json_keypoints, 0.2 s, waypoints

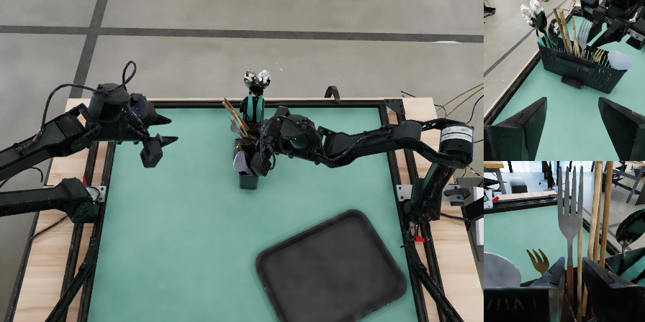R 178 4 151, 43 82 -39, 90 -43 8, 17. L 156 206 221, 30 -75 -58, -93 -38 1, 50. Camera -298 21 1016, 42 0 -91, 0 -100 -1
{"right": {"points": [126.8, -93.7, 197.3, 161.5, 12.2, 149.1, 194.6, -3.7, 152.0]}, "left": {"points": [119.8, 296.4, 291.2, 123.8, 192.7, 221.5, 188.6, 219.2, 221.0]}}

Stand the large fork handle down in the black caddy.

{"right": {"points": [116.9, -113.5, 211.9, 136.6, -0.8, 161.6, 199.4, -30.7, 167.4]}, "left": {"points": [119.7, 296.2, 291.4, 123.8, 192.8, 221.2, 188.8, 219.3, 221.0]}}
